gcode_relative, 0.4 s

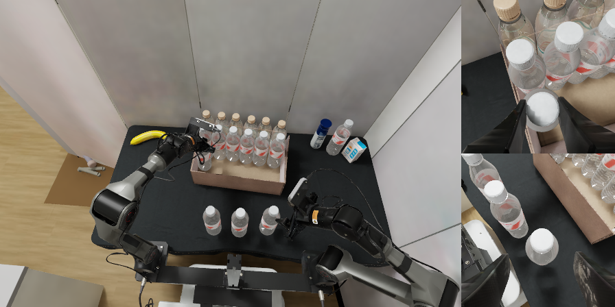R 120 -151 260, 33 53 -78, 84 -54 -1, 62. L 402 156 223, 61 -19 -77, -34 -94 -3, 32. Camera -163 2 1057, 53 4 -85, 6 -100 0

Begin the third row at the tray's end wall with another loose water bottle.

T1 G91 G1 X0.0 Y0.0 Z0.0 A0.0 B0.0 C0.0 S62.3
T2 G91 G1 X-6.0 Y3.0 Z-21.6 A-0.4 B5.4 C0.3 S0.0
